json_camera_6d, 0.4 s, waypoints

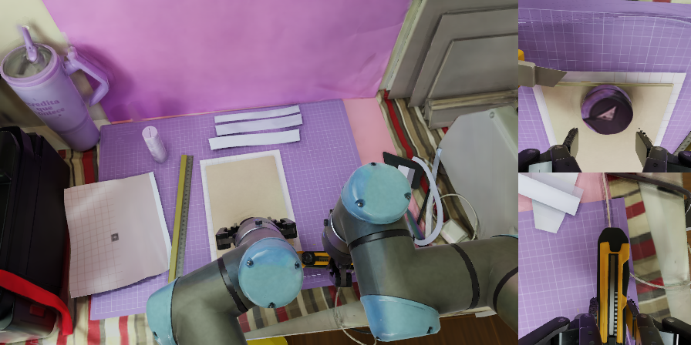R 137 163 725, -1 46 89, -1 89 -46, 31. L -12 105 752, -9 -4 100, -99 15 -8, 63. Camera 779, 0 -45 -89
{"right": {"position": [0.137, 0.163, 0.725], "rotation": [1.000, 0.013, -0.001, -0.012, 0.890, -0.455], "gripper": 0.031}, "left": {"position": [-0.012, 0.105, 0.752], "rotation": [0.141, 0.988, 0.057, -0.986, 0.145, -0.081], "gripper": 0.063}}

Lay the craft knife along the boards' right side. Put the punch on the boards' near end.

{"right": {"position": [0.137, 0.163, 0.725], "rotation": [1.000, 0.013, -0.001, -0.012, 0.891, -0.454], "gripper": 0.000}, "left": {"position": [-0.012, 0.102, 0.748], "rotation": [0.141, 0.988, 0.057, -0.986, 0.146, -0.082], "gripper": 0.023}}
